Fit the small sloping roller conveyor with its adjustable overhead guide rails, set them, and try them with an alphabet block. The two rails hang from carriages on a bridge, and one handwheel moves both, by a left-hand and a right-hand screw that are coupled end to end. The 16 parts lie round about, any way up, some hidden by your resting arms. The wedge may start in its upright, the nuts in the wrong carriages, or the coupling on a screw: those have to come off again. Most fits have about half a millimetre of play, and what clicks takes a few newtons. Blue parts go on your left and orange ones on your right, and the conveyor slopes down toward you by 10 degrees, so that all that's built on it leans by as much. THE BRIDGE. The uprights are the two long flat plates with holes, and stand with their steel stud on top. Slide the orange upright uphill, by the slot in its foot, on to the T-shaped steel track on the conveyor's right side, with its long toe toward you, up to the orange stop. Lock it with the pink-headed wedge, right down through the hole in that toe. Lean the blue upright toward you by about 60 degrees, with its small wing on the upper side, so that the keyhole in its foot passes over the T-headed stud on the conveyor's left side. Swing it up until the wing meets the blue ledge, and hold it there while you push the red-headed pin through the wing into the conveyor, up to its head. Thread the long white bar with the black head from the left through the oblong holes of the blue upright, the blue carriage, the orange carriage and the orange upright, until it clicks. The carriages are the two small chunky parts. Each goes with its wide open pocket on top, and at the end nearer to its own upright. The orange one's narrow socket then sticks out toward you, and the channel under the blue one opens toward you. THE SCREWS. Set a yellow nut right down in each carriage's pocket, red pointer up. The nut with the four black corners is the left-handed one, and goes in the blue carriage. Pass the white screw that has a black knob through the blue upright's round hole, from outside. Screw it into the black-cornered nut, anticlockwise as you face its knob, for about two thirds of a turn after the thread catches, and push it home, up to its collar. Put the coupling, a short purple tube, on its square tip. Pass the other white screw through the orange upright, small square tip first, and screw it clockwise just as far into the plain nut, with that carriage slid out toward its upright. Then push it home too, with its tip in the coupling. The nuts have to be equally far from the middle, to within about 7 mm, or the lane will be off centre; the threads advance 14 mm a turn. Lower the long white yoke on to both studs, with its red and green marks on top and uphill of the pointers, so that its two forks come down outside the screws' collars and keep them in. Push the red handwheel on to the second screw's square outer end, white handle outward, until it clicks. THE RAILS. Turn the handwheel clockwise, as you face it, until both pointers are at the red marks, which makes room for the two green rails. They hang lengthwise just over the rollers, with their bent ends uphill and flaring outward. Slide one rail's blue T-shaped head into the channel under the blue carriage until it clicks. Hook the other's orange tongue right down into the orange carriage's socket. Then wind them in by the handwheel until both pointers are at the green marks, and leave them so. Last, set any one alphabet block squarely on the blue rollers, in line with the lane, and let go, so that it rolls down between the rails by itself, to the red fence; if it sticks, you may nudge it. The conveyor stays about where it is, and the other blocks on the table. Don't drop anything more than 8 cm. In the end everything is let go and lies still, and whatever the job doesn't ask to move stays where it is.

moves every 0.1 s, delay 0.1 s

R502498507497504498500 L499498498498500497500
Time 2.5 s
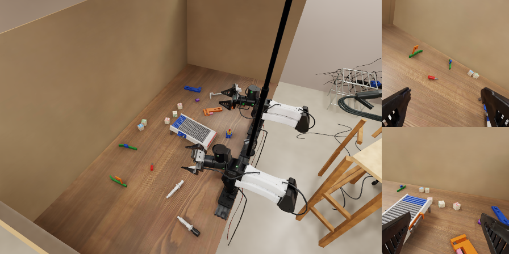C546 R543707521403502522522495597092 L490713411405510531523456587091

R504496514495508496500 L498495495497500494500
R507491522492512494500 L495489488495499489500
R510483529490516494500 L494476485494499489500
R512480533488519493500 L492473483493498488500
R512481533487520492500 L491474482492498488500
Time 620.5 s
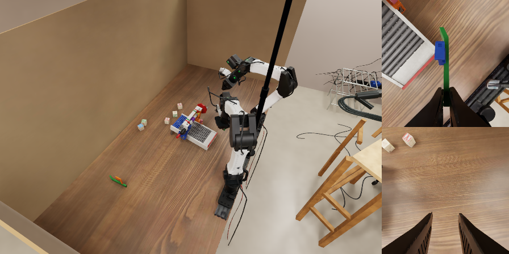C546 R553711549459587528559501581034 L542727471497596528595494531006

L463515488494473520494
L462512488496473521494
L462510487497473521494
L462507487498473522494
L462505488499474523494
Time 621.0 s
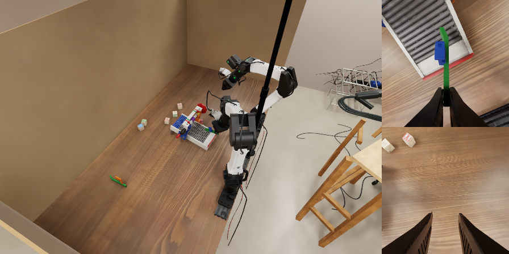C546 R553711549459587528559501581034 L533730466473594521583511555006

L464503487500477524494
L465500487500479524494
L472499488504486523494
L478499489508491523494
L484505494511492513494
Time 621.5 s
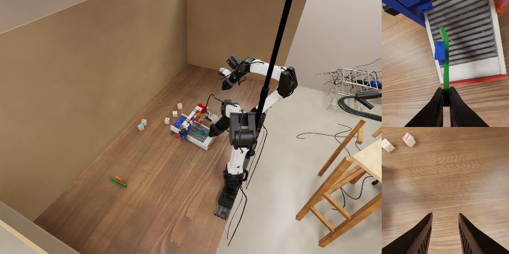C546 R553711549459587528559501581034 L525733462451585517566524571006

L486504502516489503494
L485506507519488498494
L485509507519487495494
L485506502514489496494
L485502499509490497494
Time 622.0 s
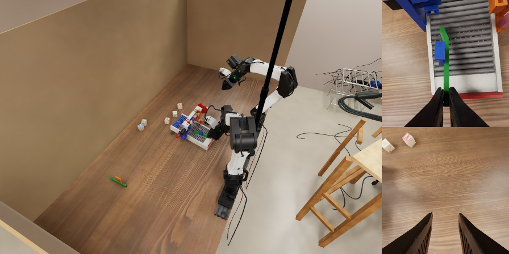C546 R553711549459587528559501581034 L523736465450581532557503582006

L485499499506493501494
L485497502505496505494
L483501501503497510494
L481505499501497515494
L478508496500497517494
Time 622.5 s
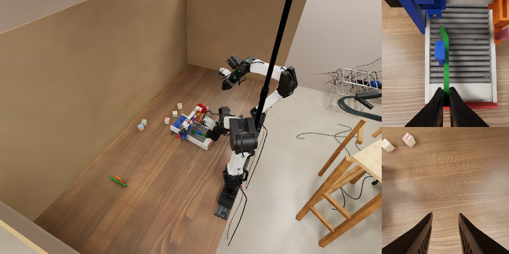C546 R553711549459587528559501581034 L520737468447575540554494584006

L477511494499496518494
L479513494498496517494
L480512493497496517494
L481511494498497517494
L483510494498497517494
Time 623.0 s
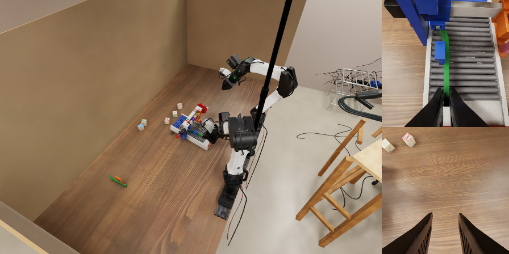C546 R553711549459587528559501581034 L515741470436562546554494584006

L486509491495497514494
L489507493495497511494
L490503498497498509494
L491503501499498508494
L492504501498498508494
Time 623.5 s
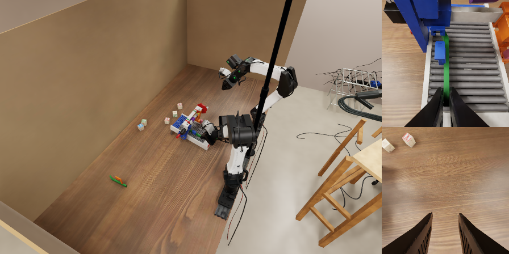C546 R553711549459587528559501581034 L513742471433556548555494584006

L493505498497497507494
L493505495496497506494
L493503494496497506494
L493503493495497506494
L493503493495497505494
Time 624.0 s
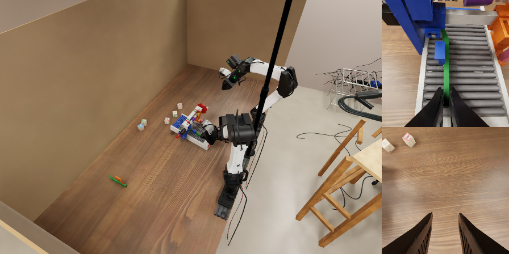C546 R553711549459587528559501581034 L513742472432555549555495583006

L493503494495497505494
L494502495496497504494
L495501497498498503494
L497499498
hold
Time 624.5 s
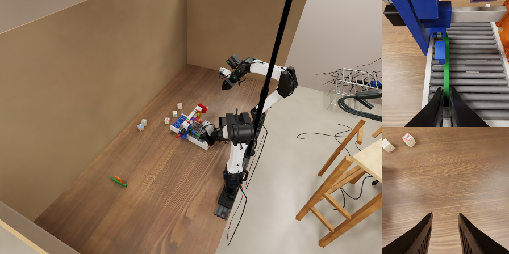C546 R553711549459587528559501581034 L512743471429554545553500585006

hold
hold
hold
L497500501
L494500502
L494500503500499500494
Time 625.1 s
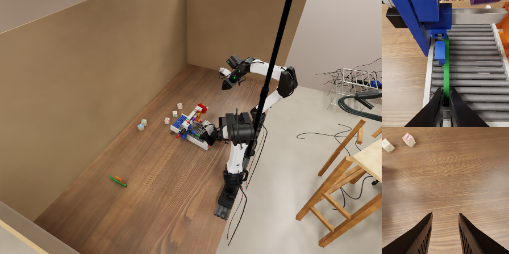C546 R553711549459587528559501581034 L511742471428553545553500585006

L493500503
L495499504
L496499504
L497499504
L497499505
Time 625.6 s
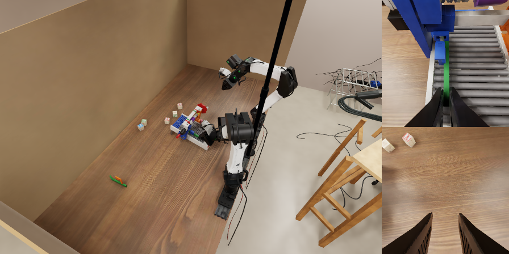C546 R553711549459587528559501581034 L510743471428553544553501585006

L497499505
L497499504
L499499504
L500500503
L501500503
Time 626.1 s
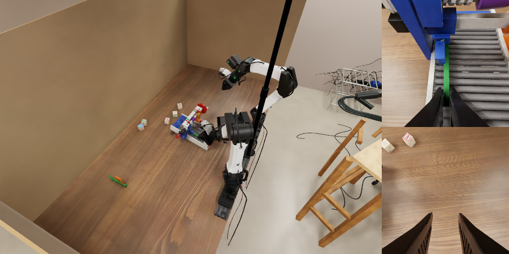C546 R553711549459587528559501581034 L509742471427553544552501586006

L502500503
L502500503
L502500502
hold
hold
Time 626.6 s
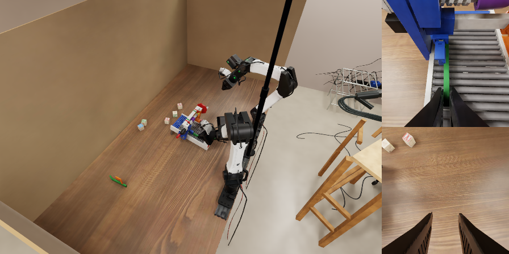C546 R553711549459587528559501581034 L509742472428553544552500585006

hold
L500499501
L498498502500501499494
L496498503
L494498503
L494497503
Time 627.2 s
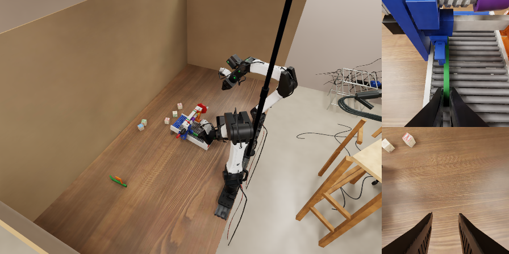C546 R553711549459587528559501581034 L508742473429554545553500585006

L493497504
L492497505
L491497505
L493497504
L493497504
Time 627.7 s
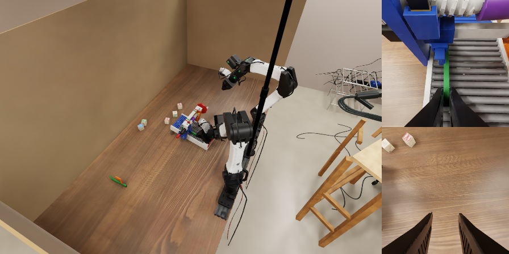C546 R553711549459587528559501581034 L506742474429554544553500585006

L492497504501500501494
L493497504
L493495503501499502494
L493493503502498502494
L492491503503497502494
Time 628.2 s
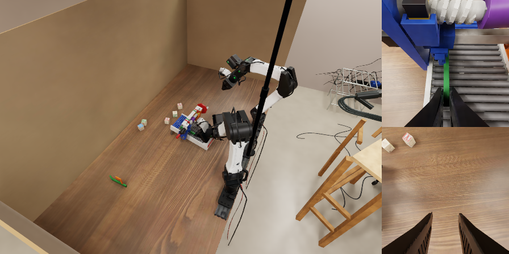C546 R553711549459587528559501581034 L504741475429554545553500585006

L490489503504496503494
L491489502503497503494
L492490501503497503494
L493491501503497503494
L494491501503497503494
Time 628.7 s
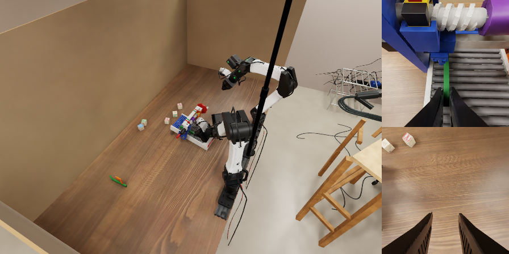C546 R553711549459587528559501581034 L504741475429554545552499585006

L494491501503497503494
L494491501503497503494
L494491501502497503494
L495492501502497503494
L495492501502498503494
L495492500502498503494
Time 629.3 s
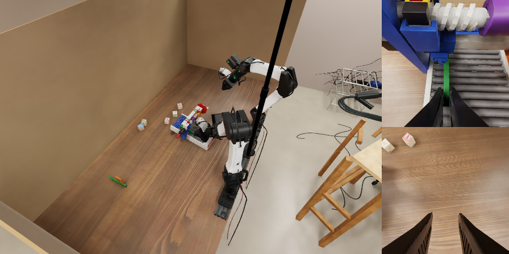C546 R553711549459587528559501581034 L503741476428553545552498585006

L496492500501498503494
L496493500501498502494
L496493500502498502494
L497495499501498502494
L499498498500499501494
L500501497499500501494
L501504496498500500494
L502507495497501500494
L503509495496501499494
L504512494495502499494
L506514493495503498494
L507516492494503498494
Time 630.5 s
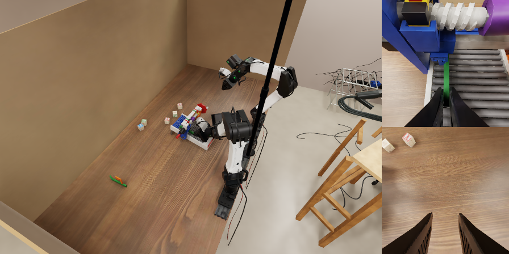C546 R553711549459587528559501581034 L503741475428553545552500585006

L507518490494503498494
L508519488493503498494
L506517489494503499494
L504514490495502499494
L503512491496501499494
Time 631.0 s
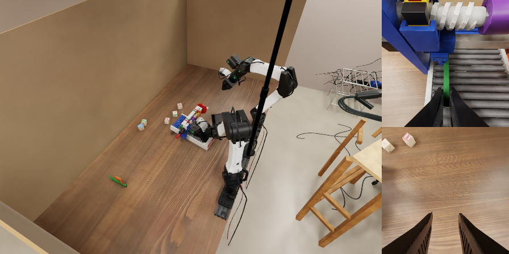C546 R553711549459587528559501581034 L503741475428553545553500585006

L501510492496500500494
L501510492496500500494
L501510491496500499494
L502510492497500499494
L502510492497500499494
L502510492497500499494
L502510492497500499494
L502510492497500499494
L502510492497500499494
L502505496498500499516
L502499500500500500516
L513494490500499500512
L528496479498501497500
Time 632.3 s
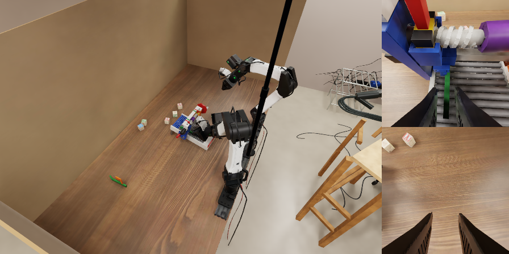C546 R553711549459587528559501581034 L501737475423548542549501587021

L528502479498502496500
L515512477496506493500
L501527471490509490500
L492530467488511489500
L489529468489513488500
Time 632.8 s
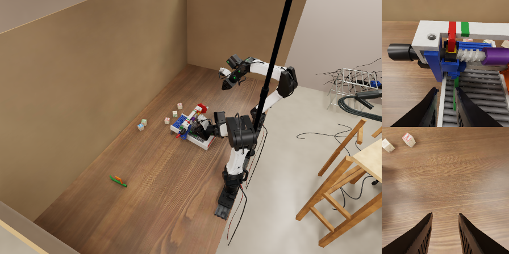C546 R553711549459587528559501581034 L499730468421546541546500589021

L489530470490515488506
L490530472490516488506
L496532477490517487500
L498532479492517487500
L498531479493517487500
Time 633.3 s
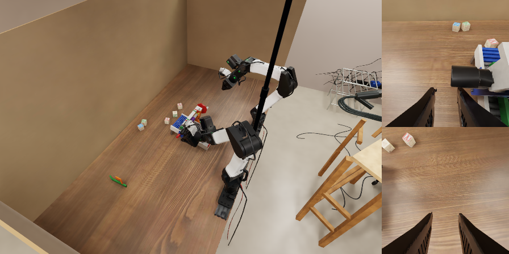C546 R553711549459587528559501581034 L484729455422550538545502589026

L498530479494516488500
L497528483495516488506
L496528485496516488506
L493526487497515488500
L501524497498515488500
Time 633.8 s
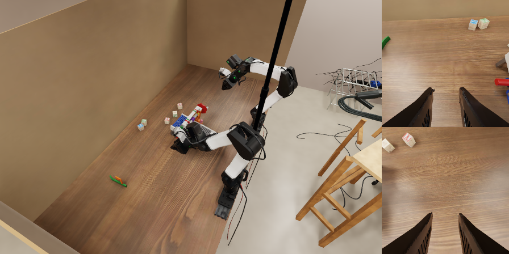C546 R553711549459587528559501581034 L470730440423554535544506589032

L500524499499515488500
L498525495499514487500
L493528488499513486500
L501527497500514487500
L501526499501514488505
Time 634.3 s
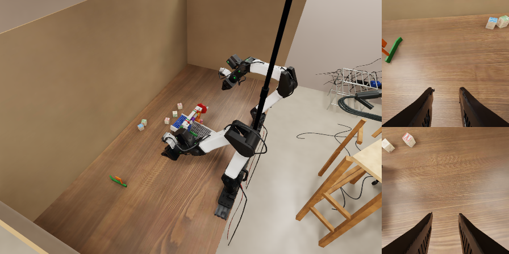C546 R553711549459587528559501581034 L459730431425557533544507589033

L498526497502514488505
L492526490502512488500
L500525498502513488500
L500525501503513488500
L497525499504513488500
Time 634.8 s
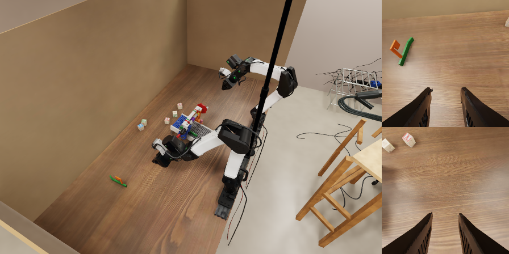C546 R553711549459587528559501581034 L449732421426560530544509589036

L491526493504511488500
L499525500504512488500
L499525502505512489500
L495526500505512489500
L490528494505511488500
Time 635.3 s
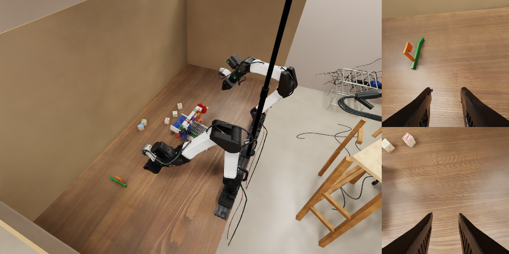C546 R553711549459587528559501581034 L438734410428564527543510590036

L499526502506511489500
L498525503507511490500
L495526502507511489500
L489529495507510489500
L498527503508511490500
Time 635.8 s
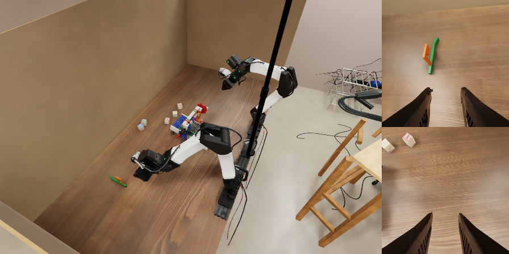C546 R553711549459587528559501581034 L428736401429566525542511590036

L497527504508511490500
L496527506509510490500
L493527503509509491500
L498528505509509491500
L504527511509510491500
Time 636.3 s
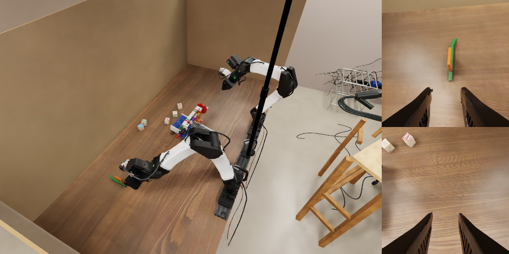C546 R553711549459587528559501581034 L418738392430568523541511591036

L506528519510510491500
L507530523510510491500
L507532525510510491500
L509532525510510491500
L510530525510510491500
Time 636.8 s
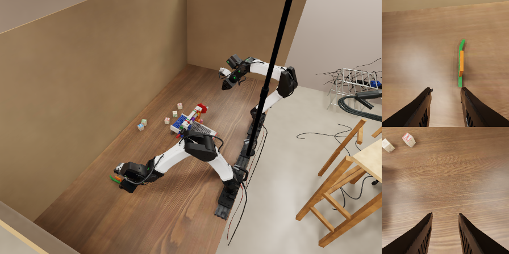C546 R553711549459587528559501581034 L414741390431568523541511590036

L510528526510509492500
L510528526510509492500
L510529526510509491500
L511527525510509492500
L514525525510509492500
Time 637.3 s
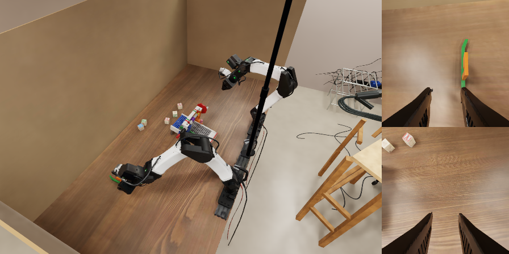C546 R553711549459587528559501581034 L412743390431568523541511590036

L516524525510509492500
L516524526510509492500
L516524526510509492500
L516524525510509492500
L515521523509509492500
L514515521508508494500
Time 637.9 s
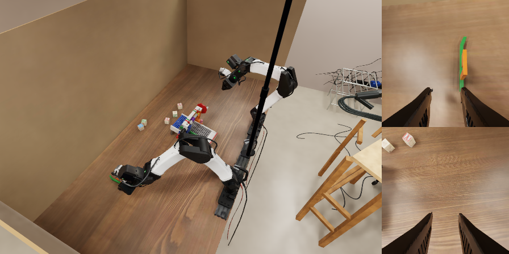C546 R553711549459587528559501581034 L413747392434571526544507590036

L510508517507506497500
L508504514505505498500
L506504509503503498500
L503502505
L502502502
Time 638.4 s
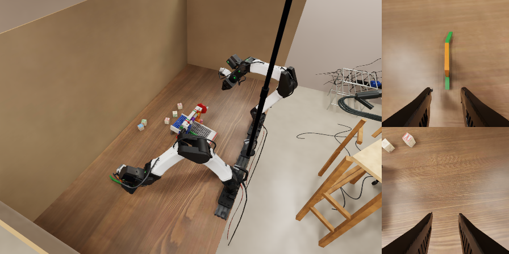C546 R553711549459587528559501581034 L415748396437570534549501587036

L502502500
L502502499
hold
hold
hold
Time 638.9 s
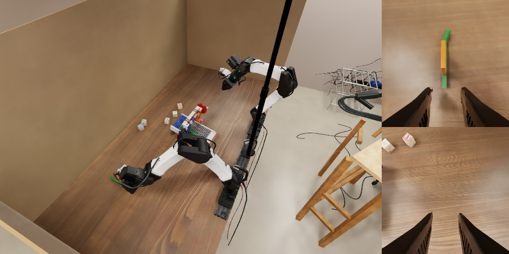C546 R553711549459587528559501581034 L416749396438571534549500587036

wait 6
L492504502501500501500
L487507504
L485507505
L481502505501500503500
L478496503501499505500
L478495501500499506500
L483496501500500504500
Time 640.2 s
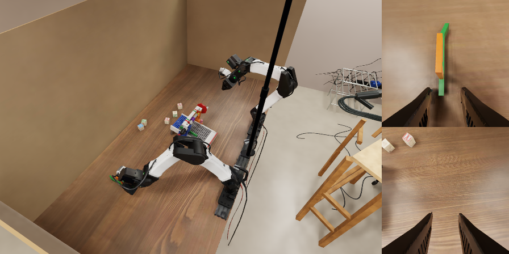C546 R553711549459587528559501581034 L413755398440571535548498587036

L484496501500500504500
L483496502500500504500
L483496502500500504500
L483496502499500504500
L487497501499500503500
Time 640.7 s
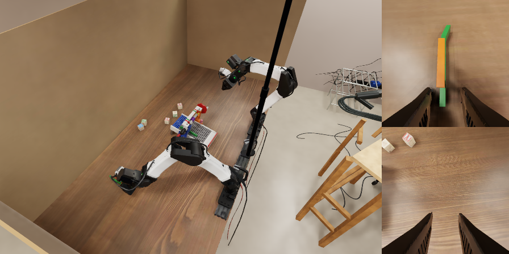C546 R553711549459587528559501581034 L411756399439571536549498587036

L490497500
L491497499499500503482
L491498499499500502482
L491498499499500502491
L491497498
